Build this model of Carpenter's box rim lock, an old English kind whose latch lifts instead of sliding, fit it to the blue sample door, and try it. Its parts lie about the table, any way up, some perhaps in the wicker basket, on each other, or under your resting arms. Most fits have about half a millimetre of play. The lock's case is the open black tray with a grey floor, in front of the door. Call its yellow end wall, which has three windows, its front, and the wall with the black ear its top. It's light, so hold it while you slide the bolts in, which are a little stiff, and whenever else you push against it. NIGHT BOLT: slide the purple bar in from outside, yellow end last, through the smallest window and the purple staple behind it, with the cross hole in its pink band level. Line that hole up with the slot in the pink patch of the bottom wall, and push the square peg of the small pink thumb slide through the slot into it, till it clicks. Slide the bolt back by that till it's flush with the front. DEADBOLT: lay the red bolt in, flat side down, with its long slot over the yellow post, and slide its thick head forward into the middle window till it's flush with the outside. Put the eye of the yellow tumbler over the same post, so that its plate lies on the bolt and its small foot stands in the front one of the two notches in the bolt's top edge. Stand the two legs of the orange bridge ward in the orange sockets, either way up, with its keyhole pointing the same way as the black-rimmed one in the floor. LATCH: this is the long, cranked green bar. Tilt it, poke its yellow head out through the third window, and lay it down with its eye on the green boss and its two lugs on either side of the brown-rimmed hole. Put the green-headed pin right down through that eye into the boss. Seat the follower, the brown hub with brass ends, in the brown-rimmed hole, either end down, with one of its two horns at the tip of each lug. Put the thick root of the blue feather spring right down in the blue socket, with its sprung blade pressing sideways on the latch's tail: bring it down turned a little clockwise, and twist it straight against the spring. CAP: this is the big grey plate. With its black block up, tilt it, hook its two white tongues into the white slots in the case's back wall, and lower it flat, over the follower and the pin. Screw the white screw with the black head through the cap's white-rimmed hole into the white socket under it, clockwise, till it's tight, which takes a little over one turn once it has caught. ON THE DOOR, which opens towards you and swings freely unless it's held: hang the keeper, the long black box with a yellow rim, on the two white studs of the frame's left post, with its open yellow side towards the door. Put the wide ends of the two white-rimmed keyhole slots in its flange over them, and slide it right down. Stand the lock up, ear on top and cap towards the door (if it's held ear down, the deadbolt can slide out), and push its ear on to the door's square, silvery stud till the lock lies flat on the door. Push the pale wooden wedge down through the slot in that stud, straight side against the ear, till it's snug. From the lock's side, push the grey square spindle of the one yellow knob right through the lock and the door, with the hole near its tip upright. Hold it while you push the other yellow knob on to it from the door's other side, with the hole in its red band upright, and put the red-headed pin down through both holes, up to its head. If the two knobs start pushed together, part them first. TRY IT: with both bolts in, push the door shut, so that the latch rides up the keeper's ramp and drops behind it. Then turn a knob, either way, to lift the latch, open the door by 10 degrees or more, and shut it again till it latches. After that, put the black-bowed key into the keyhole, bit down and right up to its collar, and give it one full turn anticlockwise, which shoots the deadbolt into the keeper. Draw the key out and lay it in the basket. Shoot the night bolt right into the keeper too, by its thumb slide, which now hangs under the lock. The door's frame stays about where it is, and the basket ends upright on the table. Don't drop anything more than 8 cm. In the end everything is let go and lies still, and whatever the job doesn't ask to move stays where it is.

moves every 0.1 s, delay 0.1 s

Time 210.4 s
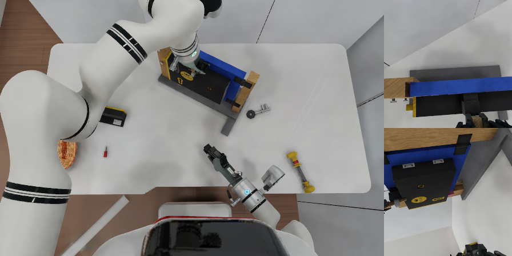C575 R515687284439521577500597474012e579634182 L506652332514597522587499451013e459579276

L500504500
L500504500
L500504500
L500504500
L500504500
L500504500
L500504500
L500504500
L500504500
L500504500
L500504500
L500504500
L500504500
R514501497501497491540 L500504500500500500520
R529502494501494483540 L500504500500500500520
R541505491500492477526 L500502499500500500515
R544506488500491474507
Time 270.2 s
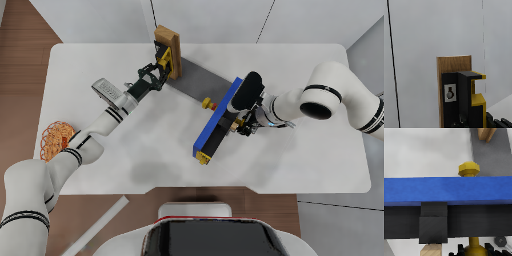C575 R542675299482598512552499585033e603592263 L482675347563509577577498437029e424627250

L500500502
hold
L501500502
L501500502
hold
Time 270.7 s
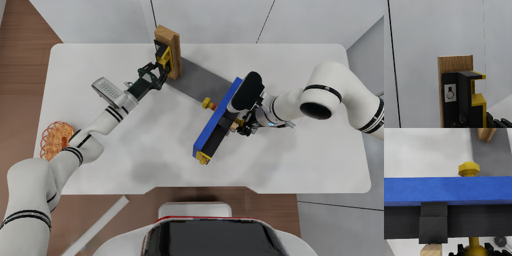C575 R542675299482598512552499585033e603592263 L482675348563509577577498437029e425627251

hold
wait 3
L500500501
L501500502
L501500502
L501501501
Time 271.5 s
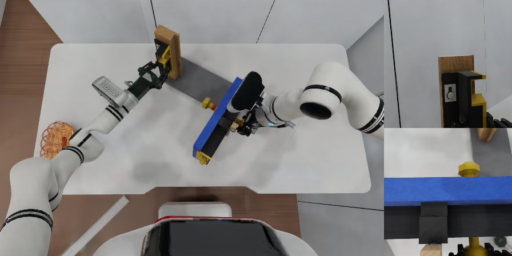C575 R542675299482598512552499585033e603592263 L482675349563509577577498437029e427627251

L501502500
L501503500
L500504500e514504502
L500503500e511503501
L500502500e507502501
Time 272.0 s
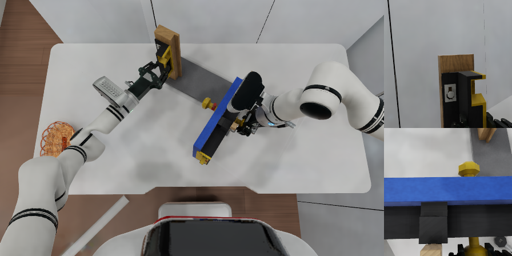C575 R542675299482598512552499585033e603592263 L482676349563509577577498437029e429628252

L500502500e506502501
L500502500e506502501
L500502499e506502501
L500502499e506502501
L500502500e507502501
